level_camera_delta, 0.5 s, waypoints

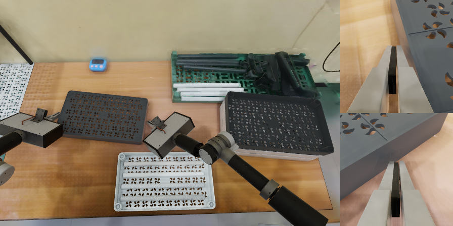R -40 702 297, -56 62 55, 70 -1 71, 0. L -377 697 322, 19 66 72, 96 1 -27, 0. Camera 718, 4 90 44, 100 -5 0

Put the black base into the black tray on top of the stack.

R497488503500500500500 L504488499501500499500
